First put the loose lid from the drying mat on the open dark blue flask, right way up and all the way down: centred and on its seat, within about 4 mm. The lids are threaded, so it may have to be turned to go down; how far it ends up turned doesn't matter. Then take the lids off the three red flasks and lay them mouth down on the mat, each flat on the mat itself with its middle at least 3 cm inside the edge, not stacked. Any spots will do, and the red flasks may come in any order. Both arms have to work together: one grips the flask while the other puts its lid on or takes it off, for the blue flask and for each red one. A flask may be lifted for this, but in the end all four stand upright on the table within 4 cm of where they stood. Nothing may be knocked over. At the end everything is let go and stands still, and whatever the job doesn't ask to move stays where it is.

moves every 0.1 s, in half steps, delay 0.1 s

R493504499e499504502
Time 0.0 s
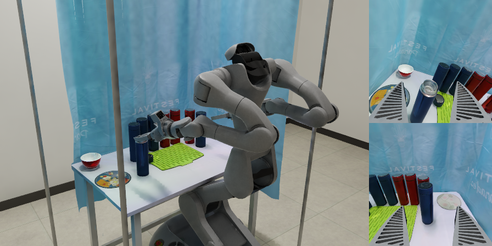C520 R547672741439538570576503565119e634627605 L448665660441534573567470568119e563625543

R471514497498498506500e497518510
R443528494498494512500e492538522
R408536488499488517500e487556534
R378542484497484519500e484572547
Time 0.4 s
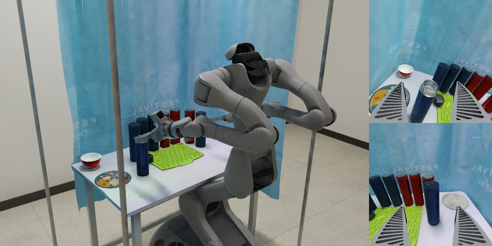C520 R538677739435536567574508567119e633631608 L448665660441534573567470568119e563625543

R350544473499480520500e478582560
R331542462499476520500e472584571
R321542449501472517500e467586580
R317540441505470512500e461582590
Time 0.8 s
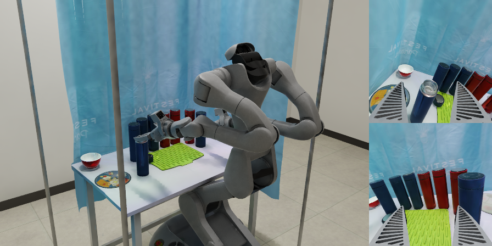C520 R507687730421528554560520577119e628646619 L448665660441534573567470568119e563625543

R325542434509468508500e459576599
R338544435513466506500e455568603
R360550440516468500500e455558603
R383556449518470497500e456546602
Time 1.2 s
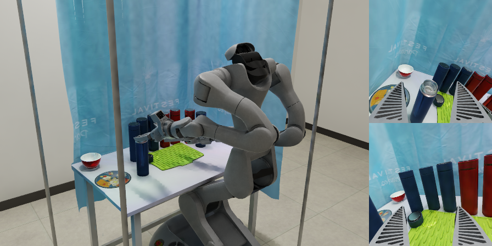C520 R472698714409522535539518590119e621660637 L448665660441534573567470568119e563625543

R410556467521474494500e460536597
R433556483519480493500e465526585
R453548494516484493500e471518572
R469536506514488493500e478510554
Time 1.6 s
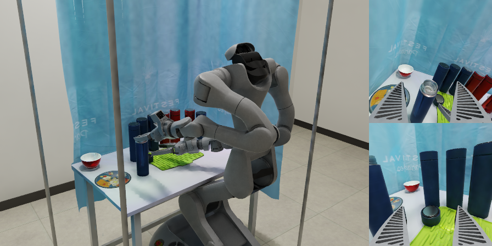C520 R455710704405523521523506597119e613667654 L448665660441534573567470568119e563625543

R484520510510494498500e487506534
R492506506e496502515
R499502504
hold
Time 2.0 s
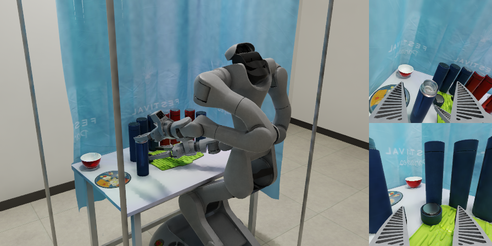C520 R452714705404523518518500598119e610668661 L448665660441534573567470568119e563625543

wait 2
R492508504500500500494 L500508500500502503500
R482516506500500500494 L500514500500504503500
R467524509500500500485 L498530499499510507500e458500460
R457532508500500500487 L497536503501514511500e439502449
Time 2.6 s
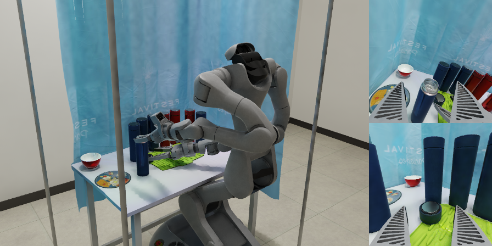C520 R450717706405524518519500598109e608669661 L448668660442533574569471567119e562625541

R462526508500500500477 L499544504501516511494
R469516506502500501483 L499546507503518513494
R482504503502500501460 L496546505503516513500
R492498501500500500460 L495546503503516513500e453524487
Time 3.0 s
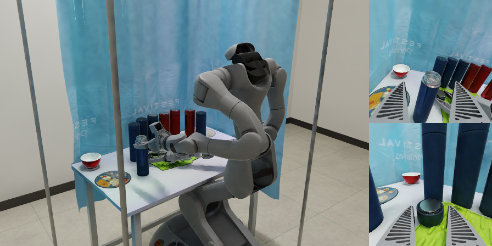C520 R444722707405524518519500598073e600669663 L447677660448528581578476558112e552627535

R497496500500500500460 L495546503503516513500e451526490
R497496500500500500460 L496546505504516514500
R497480500500500500460 L495546503504516514494
R498466499 L495546503503516515494
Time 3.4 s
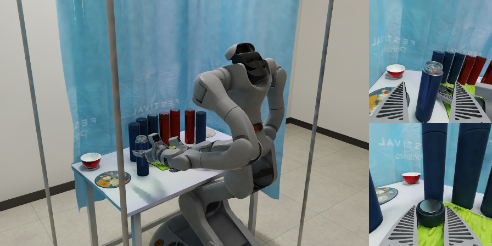C520 R443722707405524518519500598065e600669663 L447687660455522587586482548111e544633534

R503450497500496500490 L493538505503514513494
R504438493500492500490 L493534505502512510500
R502436491500490500490 L495528503502510510500
R502438486500486500490 L495528503502510510500
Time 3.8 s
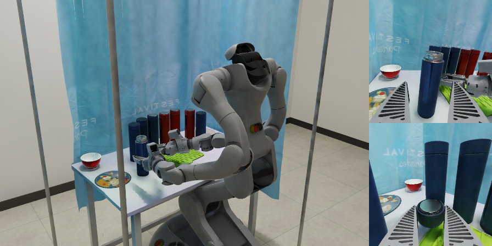C520 R442710706404523515515500599065e603669665 L446696660462517591591488540103e537639536

R503436481500482500490 L495528503504510508500
R501430483500480500490 L495528503504510508500
R501454490500486500490 L496516502502506507500
R501454490501486498490 L493516502502506507500
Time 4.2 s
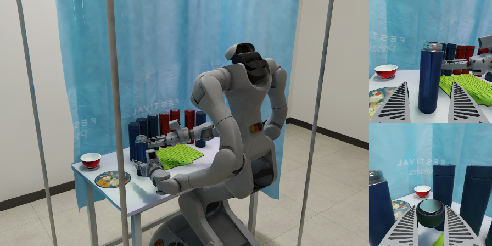C520 R442698702403523503503500600065e606669670 L446702661467514594594492534103e531644538

R500440482501480498490 L496524502504508508500
R497428485502480501490 L495526503504508508500
R499454492500486500490 L495516503502506507500
R501462493500488500490 L495512503503506505493
